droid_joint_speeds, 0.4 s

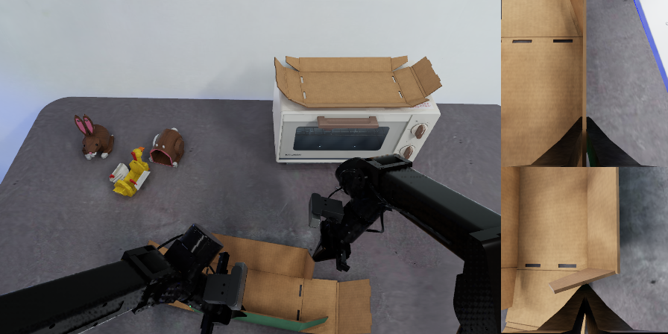R joints 13 108 79 -67 -29 -64, 292 -148 68, -24 47 -85, 92 -18 -36, 0. L joints -43 91 50 -23 31 52, 191 6 56, -10 -61 -79, -98 19 -2, 2. Camera 3 -5 739, 62 -1 -79, -1 -100 1

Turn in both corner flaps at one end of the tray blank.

[0.16, -0.77, -0.56, 0.22, 0.11, 0.18, 1.00, 0.00, 0.00, 0.00, 0.00, 0.00, 0.00, 1.00]
